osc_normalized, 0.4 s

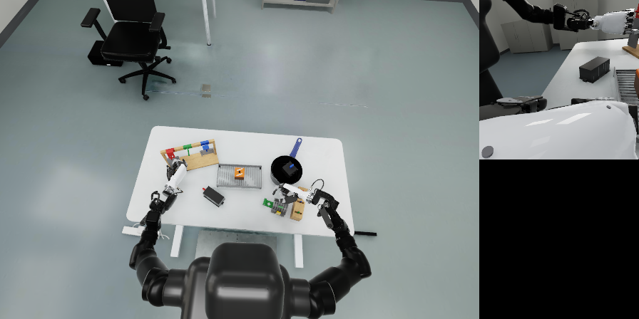R 387 -156 90, -33 93 -14, 94 31 -16, 27, tips -54 113 196, -56 177 187, -63 128 153, -84 130 144, -104 131 134. L 549 373 52, 75 45 -49, 52 -85 0, 72, tips 39 105 194, 38 198 188, 56 130 159, 76 134 150, 96 137 141. Camera 67 10 1147, 43 2 -90, 7 -100 2

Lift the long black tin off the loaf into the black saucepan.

[0.000, 0.000, 0.000, 0.000, 0.000, 0.000, 0.34, 0.000, 0.000, 0.000, 0.000, 0.000, 0.000, 0.000, 0.000, 0.000, 0.000, 0.000, 0.000, 0.000, 0.000, 0.000, 0.000, -0.007, 0.008, 0.005, -0.003, -0.003, -0.50, 0.000, 0.000, 0.000, 0.000, 0.000, 0.000, 0.000, 0.000, 0.000, 0.000, 0.000, 0.000, 0.000, 0.000, 0.000]
